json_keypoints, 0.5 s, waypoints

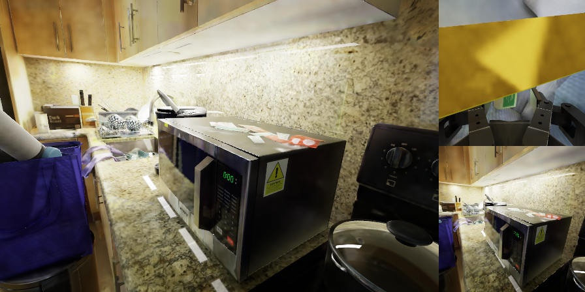R 305 537 -116, -31 -18 -93, -89 -30 35, 53. Camera 325 -457 403, 71 65 -27, 69 -73 5
{"arm": {"points": [342.9, 558.1, -3.8, 337.7, 547.8, -128.7, 273.0, 525.7, -102.9]}}

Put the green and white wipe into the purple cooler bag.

{"arm": {"points": [353.1, 557.1, 15.1, 340.5, 550.6, -109.8, 276.6, 526.7, -79.9]}}
